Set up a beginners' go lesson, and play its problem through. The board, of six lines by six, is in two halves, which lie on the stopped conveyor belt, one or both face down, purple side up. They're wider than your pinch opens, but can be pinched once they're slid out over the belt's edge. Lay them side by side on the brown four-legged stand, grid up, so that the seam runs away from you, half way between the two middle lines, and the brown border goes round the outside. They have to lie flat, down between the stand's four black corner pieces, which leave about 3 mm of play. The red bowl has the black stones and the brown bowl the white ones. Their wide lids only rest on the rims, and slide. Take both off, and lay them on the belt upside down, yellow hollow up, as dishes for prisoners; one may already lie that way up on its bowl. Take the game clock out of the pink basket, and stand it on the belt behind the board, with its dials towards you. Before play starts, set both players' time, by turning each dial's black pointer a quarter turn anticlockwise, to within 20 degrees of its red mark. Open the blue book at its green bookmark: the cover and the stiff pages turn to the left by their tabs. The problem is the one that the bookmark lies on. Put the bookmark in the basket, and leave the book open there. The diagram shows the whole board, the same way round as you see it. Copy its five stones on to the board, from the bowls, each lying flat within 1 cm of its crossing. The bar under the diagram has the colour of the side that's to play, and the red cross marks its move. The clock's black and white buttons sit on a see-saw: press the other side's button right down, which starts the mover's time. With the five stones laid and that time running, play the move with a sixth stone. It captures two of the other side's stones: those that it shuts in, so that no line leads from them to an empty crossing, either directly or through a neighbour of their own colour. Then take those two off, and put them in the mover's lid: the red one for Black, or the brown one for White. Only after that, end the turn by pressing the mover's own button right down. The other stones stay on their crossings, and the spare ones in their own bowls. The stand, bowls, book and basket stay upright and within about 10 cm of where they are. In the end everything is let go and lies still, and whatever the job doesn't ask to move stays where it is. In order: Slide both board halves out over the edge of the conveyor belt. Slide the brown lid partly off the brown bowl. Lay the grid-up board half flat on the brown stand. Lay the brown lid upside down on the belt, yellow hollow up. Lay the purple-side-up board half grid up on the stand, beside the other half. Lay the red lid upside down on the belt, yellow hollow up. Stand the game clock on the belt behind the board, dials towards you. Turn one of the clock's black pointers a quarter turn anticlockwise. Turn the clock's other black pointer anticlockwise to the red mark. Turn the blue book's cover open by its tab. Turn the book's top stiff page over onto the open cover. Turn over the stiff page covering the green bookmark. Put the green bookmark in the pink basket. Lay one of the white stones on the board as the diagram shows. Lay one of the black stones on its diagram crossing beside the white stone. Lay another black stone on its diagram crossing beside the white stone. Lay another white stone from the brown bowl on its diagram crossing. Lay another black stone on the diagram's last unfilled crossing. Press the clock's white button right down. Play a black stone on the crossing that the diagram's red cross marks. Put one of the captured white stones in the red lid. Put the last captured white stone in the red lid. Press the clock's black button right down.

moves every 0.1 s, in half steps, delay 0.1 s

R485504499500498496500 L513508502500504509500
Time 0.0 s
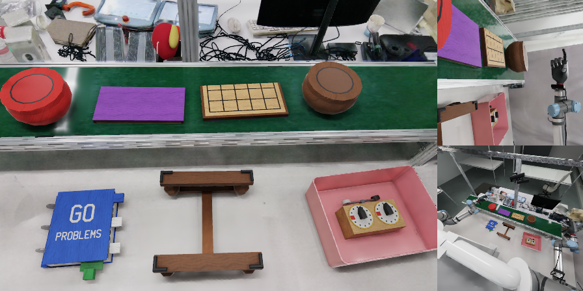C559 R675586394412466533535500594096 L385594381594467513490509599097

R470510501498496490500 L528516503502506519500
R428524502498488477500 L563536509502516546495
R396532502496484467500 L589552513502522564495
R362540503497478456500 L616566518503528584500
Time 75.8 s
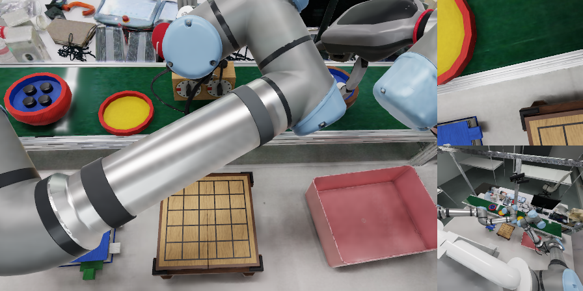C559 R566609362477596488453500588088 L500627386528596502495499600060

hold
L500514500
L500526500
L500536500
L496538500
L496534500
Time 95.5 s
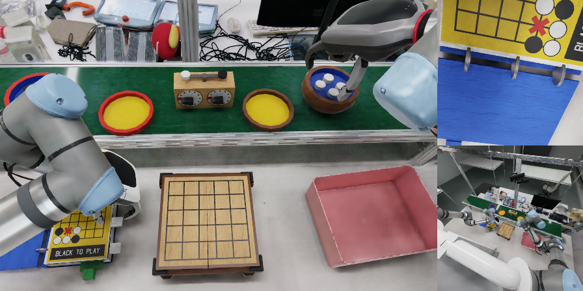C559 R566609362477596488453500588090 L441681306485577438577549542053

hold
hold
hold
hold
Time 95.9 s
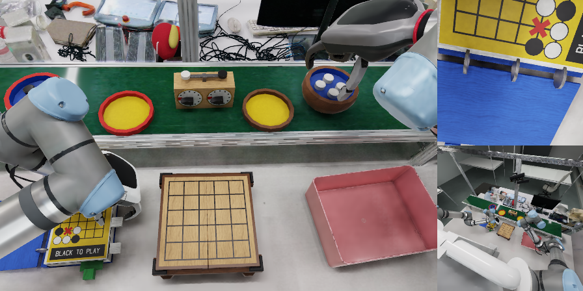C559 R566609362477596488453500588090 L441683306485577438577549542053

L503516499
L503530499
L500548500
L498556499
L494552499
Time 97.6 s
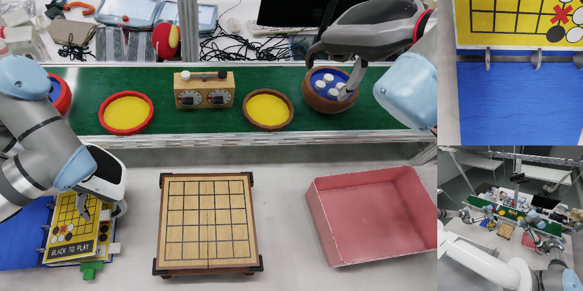C559 R566609362477596488453500588090 L434675306487575435589538526042

L425394494502500474500
L406406491503500472500
L397416491502500474500
L393438491502500474500
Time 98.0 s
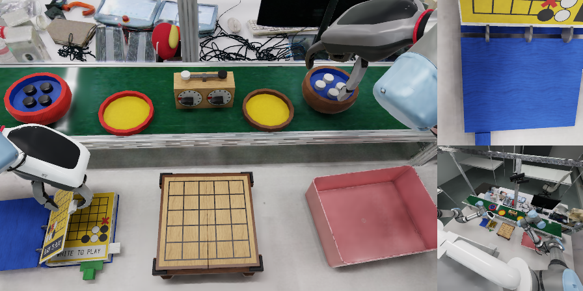C559 R566609362477596488453500588090 L422658305498577436594524526034

L394452492502498479500
L399472492502500479500
L401480493503500481500
L401494493501500480500
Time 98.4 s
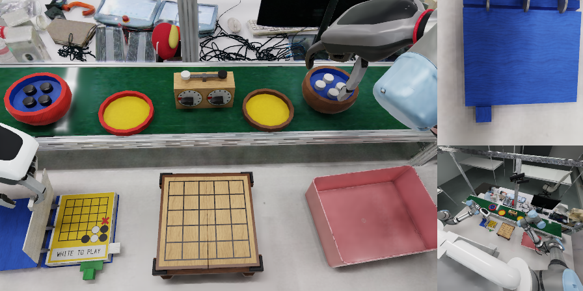C559 R566609362477596488453500588090 L401648303511577438596508526034

L401502493500498482500
L396518493501498480500
L392528493502498479500
L387548493503498477500
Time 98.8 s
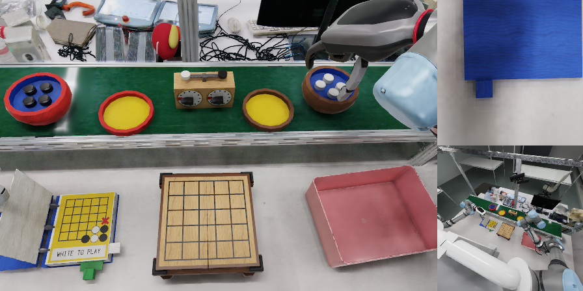C559 R566609362477596488453500588090 L383650302520576438597495526034

L387560493502500474500
L398578494502500474508
L406586496502500474508
L426592496502498474507
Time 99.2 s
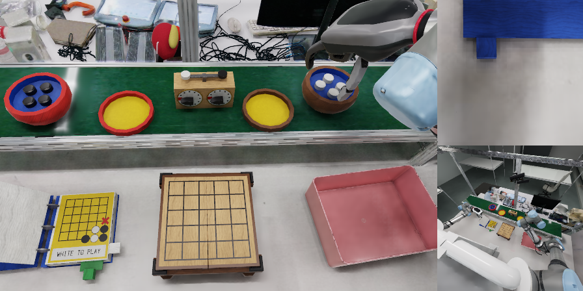C559 R566609362477596488453500588090 L364661301532573439594480526034

L441592497501500476506
L461590498502500479508
L471586499503500481508
L484576501503500486508
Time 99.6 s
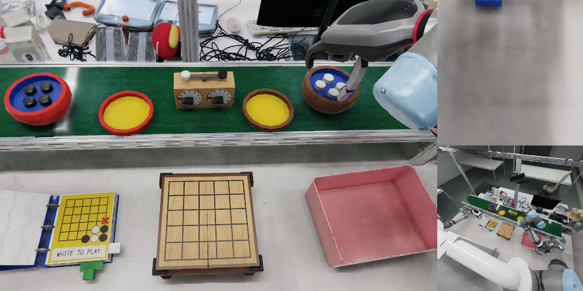C559 R566609362477596488453500588090 L353678301543568440590466526036

L488572501502500487508
L496562503501500489508
L499556502500500491507
L493540501500500496506
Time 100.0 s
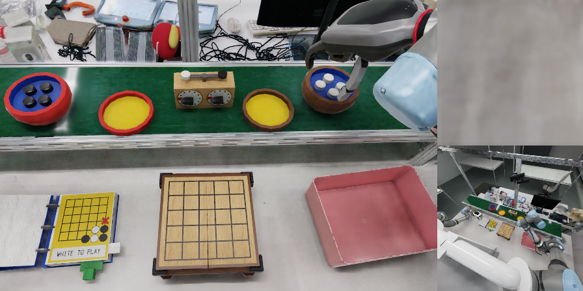C559 R566609362477596488453500588090 L351691301548565441587458526041

L483530498501500498505
L470512496501500498505
L466500496501500498505
L474466498500500500505
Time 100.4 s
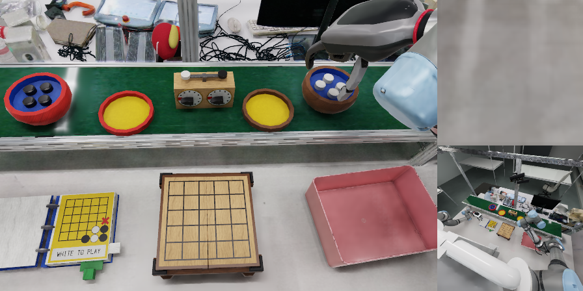C559 R566609362477596488453500588090 L348696300549564441587457525041

L488442501500500500505
L497436501500500500505
L497450501500500500505
L498474499500500500505
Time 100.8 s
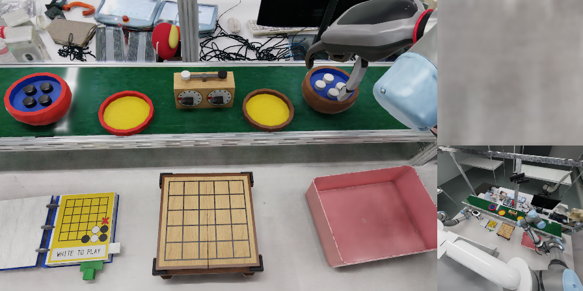C559 R566609362477596488453500588090 L346687300549564441587457525041

L498488499500500500505
L498500499500500500505
L498498499500500500505
L498500499500500500505
L513498500500496504505
L528496498501494507505
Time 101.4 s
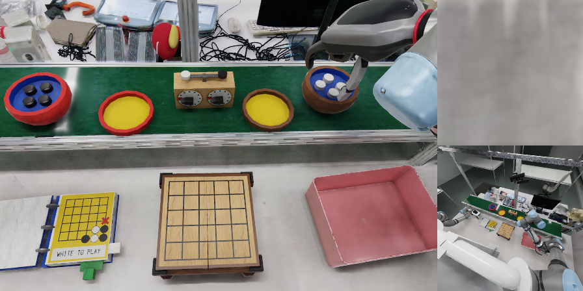C559 R566609362477596488453500588090 L346685301549564441587457525042

L556494495500490513505
L572494491500488518505
L591490487500488522505
L596490487501488525505
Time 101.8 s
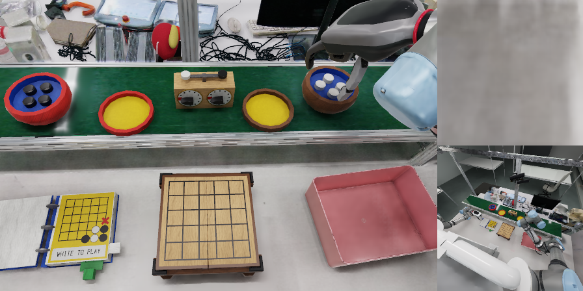C559 R566609362477596488453500588090 L356684300547568444588465531042

L602492488500490527500
L601490490499492529500
L601490490498496530500
L601488490498498530500
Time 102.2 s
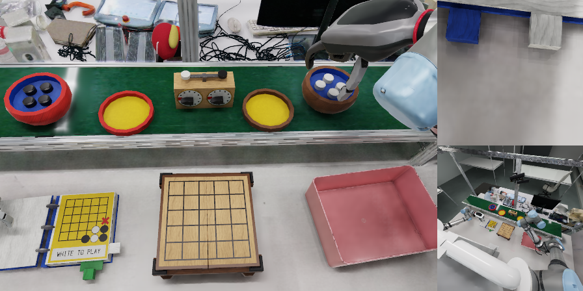C559 R566609362477596488453500588090 L374682298538576447591480537042

L602490488498502530500
L603490491496504531500
L606488490496506531510
L607488491494508530510
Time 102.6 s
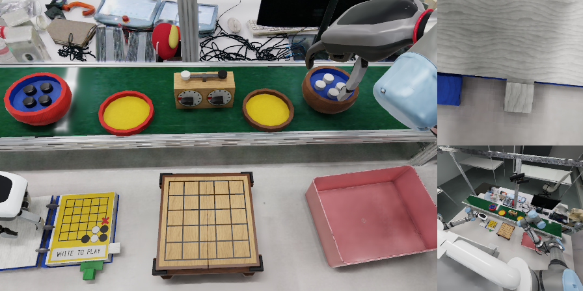C559 R566609362477596488453500588090 L392680297522580445593500537043

L611488488493512532519
L614488490490514533517
L623484490488518532512
L623486490486520533508
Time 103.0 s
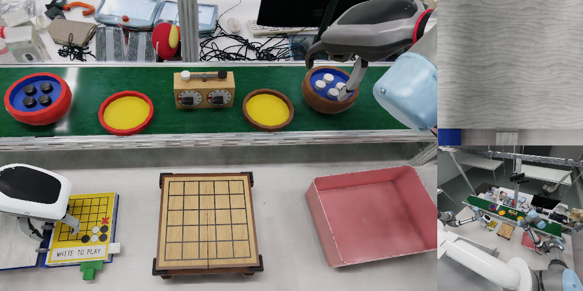C559 R566609362477596488453500588091 L413678295501580440593521529060

L626488489485524530506
L624490488483526530505
L597514490487520521505
L571534493490514515505
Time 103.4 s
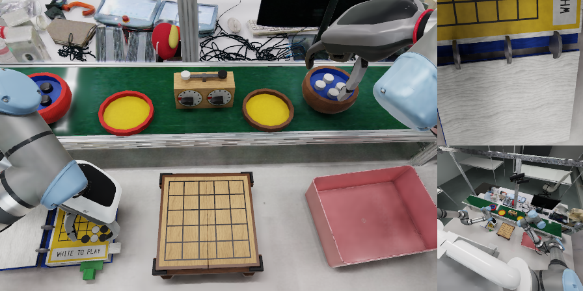C559 R566609362477596488453500588091 L435677293477572434590541513062

L533548496495506506500
L519544498
L504526500
L501512498
